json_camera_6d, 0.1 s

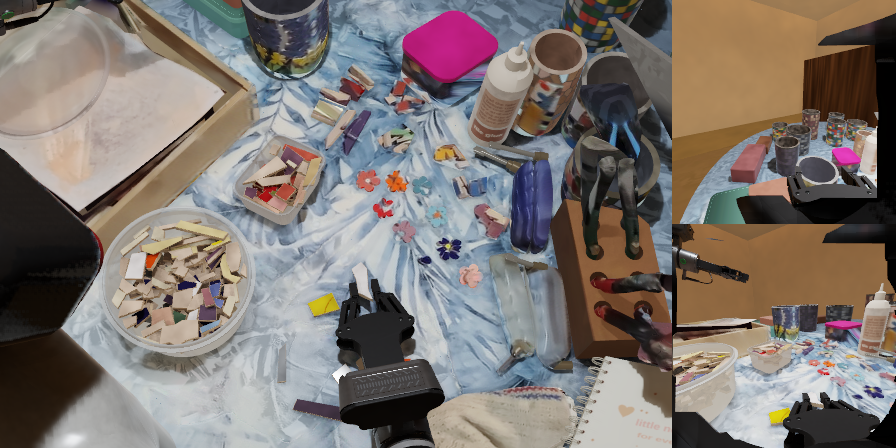R 35 81 983, -18 -71 68, 98 -17 8, 19. L -205 -294 918, 82 -35 46, 53 77 -36, 62. Camera 959, 0 -41 -91
{"right": {"position": [0.035, 0.081, 0.983], "rotation": [-0.060, -0.678, -0.733, 0.982, -0.172, 0.079], "gripper": 0.019}, "left": {"position": [-0.205, -0.294, 0.918], "rotation": [0.225, -0.532, -0.816, 0.531, 0.769, -0.356], "gripper": 0.062}}

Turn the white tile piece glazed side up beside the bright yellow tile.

{"right": {"position": [0.038, 0.084, 0.984], "rotation": [-0.064, -0.682, -0.729, 0.982, -0.173, 0.075], "gripper": 0.030}, "left": {"position": [-0.205, -0.294, 0.918], "rotation": [0.225, -0.532, -0.816, 0.531, 0.769, -0.356], "gripper": 0.062}}
